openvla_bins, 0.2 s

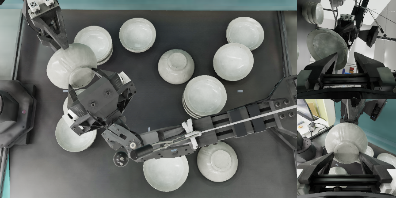R -142 -41 580, -61 -63 48, 77 -61 18, 56. L -176 -107 561, 58 81 -14, 17 -28 -94, 37. Camera 799, -1 -26 -96

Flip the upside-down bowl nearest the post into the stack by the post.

128 128 130 128 129 128 61 128 128 128 128 128 128 0
